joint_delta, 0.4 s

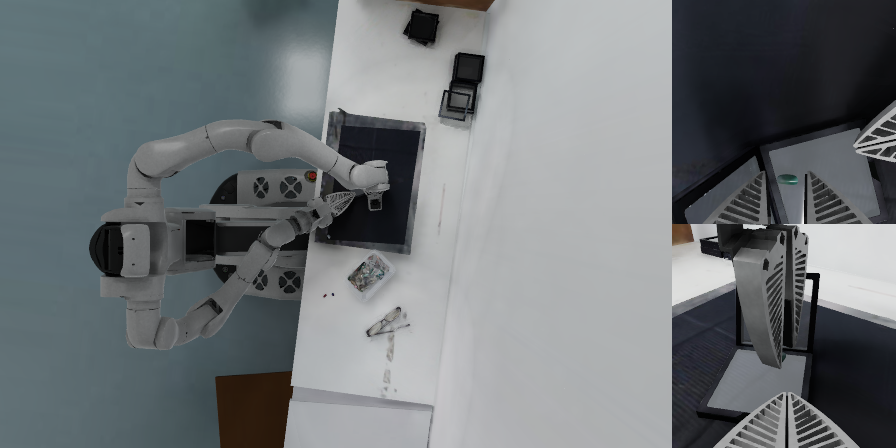R joints -75 -12 -48 -107 29 -41 -28, 553 156 24, 76 43 -49, 49 -87 0, 0. L joints -9 22 122 -56 -36 31 -62, 615 200 29, 0 0 -100, -100 -10 0, 28. Camera 495 112 2003, 0 -3 -100, 100 1 0

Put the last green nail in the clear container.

R500500500500500500500501 L509487502521503493493501
